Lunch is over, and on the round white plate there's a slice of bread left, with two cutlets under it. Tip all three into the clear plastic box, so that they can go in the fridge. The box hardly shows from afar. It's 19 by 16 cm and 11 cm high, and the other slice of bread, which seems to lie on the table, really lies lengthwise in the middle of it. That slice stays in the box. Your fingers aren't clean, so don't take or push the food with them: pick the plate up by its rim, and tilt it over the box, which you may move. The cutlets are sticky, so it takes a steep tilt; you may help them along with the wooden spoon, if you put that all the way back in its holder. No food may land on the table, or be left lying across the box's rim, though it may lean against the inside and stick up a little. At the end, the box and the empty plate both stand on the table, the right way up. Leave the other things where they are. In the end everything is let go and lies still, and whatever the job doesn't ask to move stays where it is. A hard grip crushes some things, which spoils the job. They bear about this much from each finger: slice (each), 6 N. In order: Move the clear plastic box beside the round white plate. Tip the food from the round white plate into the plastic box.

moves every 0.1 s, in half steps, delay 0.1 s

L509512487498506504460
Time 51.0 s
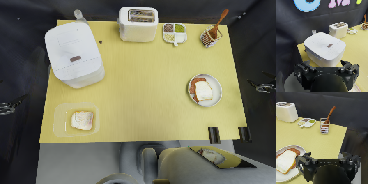C575 R660675326468561573591497542102e661636186 L398631294535560572590501456102e424603168

L517524471495510506460
L524536458493514507460e511464471
L529542452493518509476e513452467
L531544451493518511488
L531542451493518511495
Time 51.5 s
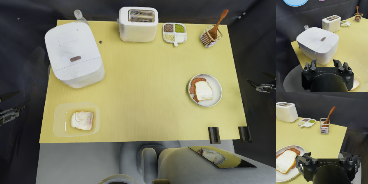C575 R660675326468561573591497542102e661636186 L403638286538565566584505446053e425597164

L533544451491520511500e510456479
L533544453491522511500e508446481
L533546453491522513500
L531546453491522513500
L535544453491524513500
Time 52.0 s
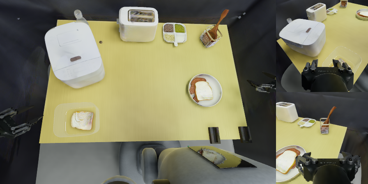C575 R660675326468561573591497542102e661636186 L410650274541574553572510431051e428589159

L533544453491524513500e507470489
L534546455491524513500e507470491
L532548455489526515500
L534548457488528517500
L534548459488530517500
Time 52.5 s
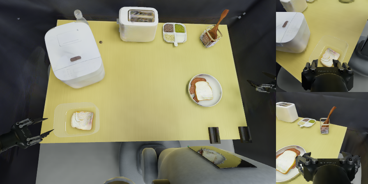C575 R660675326468561573591497542102e661636186 L418662262540584537553512416051e430584157

L534546463488532517500
L529542471491530515500
L522526484493520509500e498508504
L517522488493516509500e495512506
L515524491495518512500
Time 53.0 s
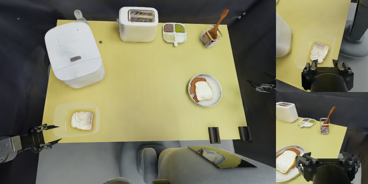C575 R660675326468561573591497542102e661636186 L424672254534592520531509405051e429582158

L517522492495518510500
L513516491495514506500
L511514495495512506500
L508514497495512506500
L508512499496510504500e491510509
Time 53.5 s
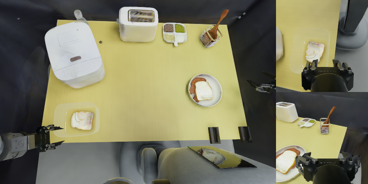C575 R660675326468561573591497542102e661636186 L426677252529595512518507402051e427582160

L506510499498510504500e493512507
L506510501497510506500
L508510499497510506500
L508510499498508504500
L506506499
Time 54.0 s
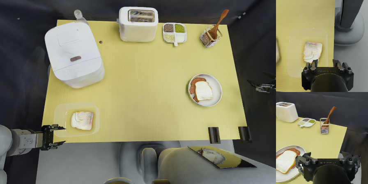C575 R660675326468561573591497542102e661636186 L427679251525596507509505401051e425583162

hold
hold
hold
L516516498500498500495
L533530493500496500495
L527520492
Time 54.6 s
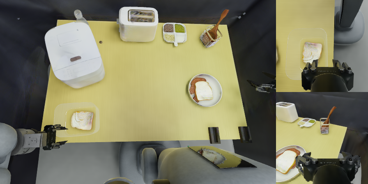C575 R660675326468561573591497542102e661636186 L429682251525597506509504401048e425583162

L520520496498500498491
L516526500500500500492e500522500
L518528500500502500494e502524498
L516520500
L510518501500500500489
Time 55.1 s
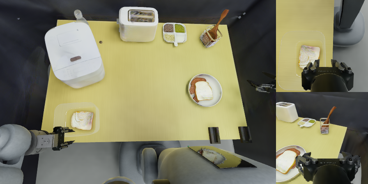C575 R660675326468561573591497542102e661636186 L434688250525597506509503400039e425585162

L506516503500500500489
L504512502500500500492
L502510502
L502510502e502514498
L502508502e504514496
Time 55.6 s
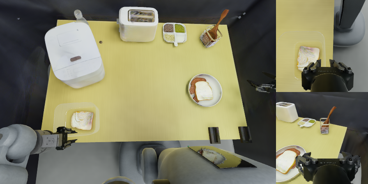C575 R660675326468561573591497542102e661636186 L436692250525597505509503400029e424586163

L502508502500498498491
L500508500500498500491
L500506502502500500474
L500502502502500500478
L500500500500500500488
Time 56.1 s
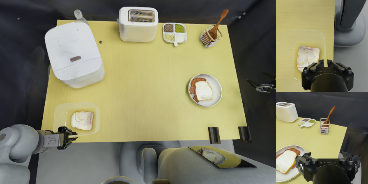C575 R660675326468561573591497542102e661636186 L436693250525597506509504400008e425588163

hold
hold
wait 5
L510492503
L520482504500504500498
L537476512502510498498
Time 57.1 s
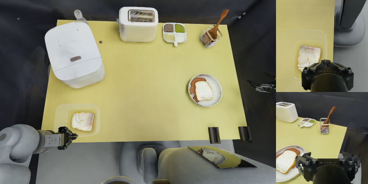C575 R660675326468561573591497542102e661636186 L437693250525597505509503400002e424588163

L549476517502514500498
L558480522500520500498
L562482528500524500498
L563486532502526500498
L565488530502526498498
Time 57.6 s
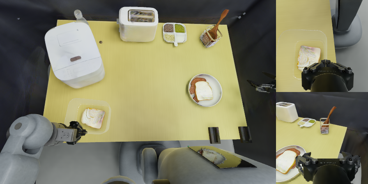C575 R660675326468561573591497542102e661636186 L450688255526597501493503400002e420587170

L563490530500526498498
L563492532500526500498
L563494534500528500498
L563496534502528500498
L561498536502528500498
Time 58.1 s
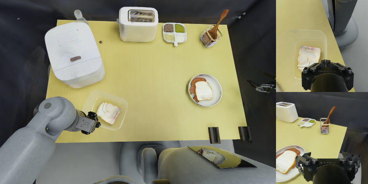C575 R660675326468561573591497542102e661636186 L466686263525597495470503405002e410587190

L561498534500528498498
L561498536500528498498
L557502538500528500498
L557502538500528500498
L555504537502528500498
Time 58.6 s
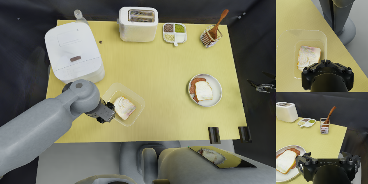C575 R660675326468561573591497542102e661636186 L482686272524596489446503416002e405582220

L555506539502528500498
L555508537500528500498
L552510541500530500498
L548510541500528500498
L532508527500518500498
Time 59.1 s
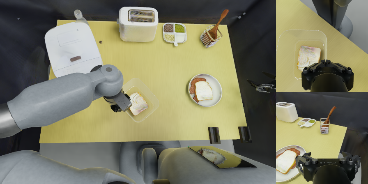C575 R660675326468561573591497542102e661636186 L495688281520597483426503433002e411578250

L524508524502514498498
L524510522500516498498
L526510525500516500498
L520508520500512500498
L517506516500508498498
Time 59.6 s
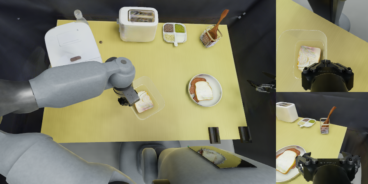C575 R660675326468561573591497542102e661636186 L502690286517597480417503444002e418577264

L511508513500506498498
L509508511502506498498e514490519
L507508509502506498498e514488519
L505506507500506500498
L505508509500506500498
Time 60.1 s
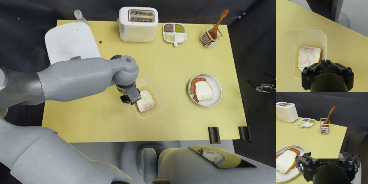C575 R660675326468561573591497542102e661636186 L504692288516597480414504450002e421575269

L505506509500506500498
L504504504
hold
hold
hold
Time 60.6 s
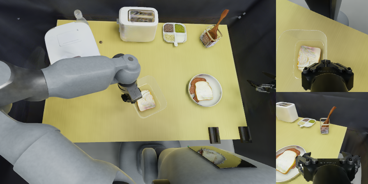C575 R660675326468561573591497542102e662636186 L504693289515597479412503452002e423575272

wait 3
R494506499496500500460 L502500502500500500524
R488514499492500499460 L502502502500500500524
R478520498486500501460 L500502500500500500519
R472526497480500500460e535470517 L498502498500500500506
R468528499478500500468e546456522 L494482501500500500512
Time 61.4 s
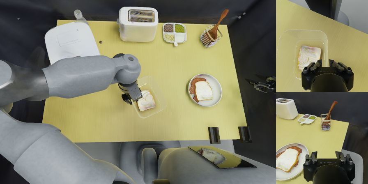C575 R657678325468567568591501541056e664633188 L505693290515597479412504452024e423575271

R467532493476498498481 L491464505500500500511
R467534491476498500494 L483448510500492500508
R473538487474498498500 L477442510500486498500
R477540488474498498500e564384566 L469446507502474498500
R477538488474498498500e551394575 L466450503502464498500
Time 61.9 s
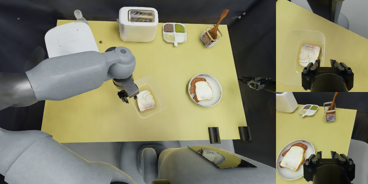C575 R649685325468578553591511539031e680612198 L500683291518596480416504445035e418573263

R481534488474500498500 L456454496502462498500
R483530492474500498500 L452456495502464498500
R484526497476500498500e518430586 L449460491500464496500
R490524497476498496500e509446571 L447464491502466496500
R490524495484500500500e505464557 L443470489502466498500
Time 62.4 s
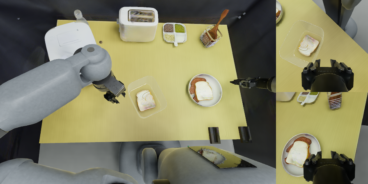C575 R642692322468588536591519536031e688592217 L488672290525596488439506421035e408575240

R498516498486502501500e503464551 L469482493502482500500
R504506500484502497500e501460548 L492494499
R502510502478502496500e497438574 L476488494500488500500
R500514500470502495500e489414613 L449482487500474498500
R502518498464502495500e476388644 L437480486502470498500
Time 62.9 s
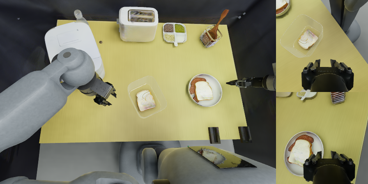C575 R638696321465589528590524535031e689587227 L479668288527596493454507412035e405581224

R518516498459502490500e464370663 L437482486502472498500
R542514500457504486500e451354676 L439484486502474498500
R570500503466504481500e452356644 L465492493500484498500
R592494509470506477500e446366625 L469492493500488500500
R587490514476506480500e446394603 L461492490500486500500
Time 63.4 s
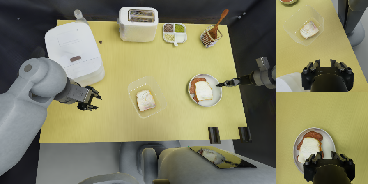C575 R629701319461592508589535531031e684578248 L465665284529596500473508404035e406590204

R555494515483504486500e455436576 L459494490502484498500
R518504504490502495500 L476496496502490500500e504490474
R506506499494500497500 L480496496500492500500e502478484
R502504498494500499500e475480536 L478498494500494500500
R498504498494500499500e466474543 L478500494500492500500
